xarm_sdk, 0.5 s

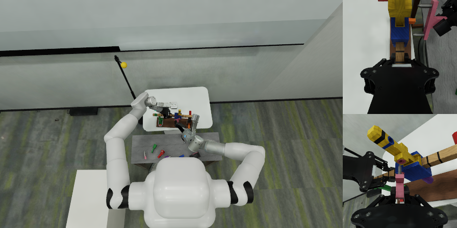R 446 -22 207, 75 38 -54, -6 -77 -63, 12. L 515 28 175, -3 -50 -87, -100 9 -1, 16. Camera 37 14 1368, 38 0 -93, -4 -100 -2
right.set_servo_cartesian([445.7, -21.5, 207.2, -130.7, -33.5, -37.6])
right.set_gripper_position(141)
left.set_servo_cartesian([515.1, 28.1, 175.4, -179.2, -30.0, -95.4])
left.set_gripper_position(192)

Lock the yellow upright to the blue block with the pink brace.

right.set_servo_cartesian([450.6, -22.9, 204.6, -130.7, -33.4, -36.9])
right.set_gripper_position(64)
left.set_servo_cartesian([514.2, 29.3, 173.4, -179.4, -29.9, -95.2])
left.set_gripper_position(0)
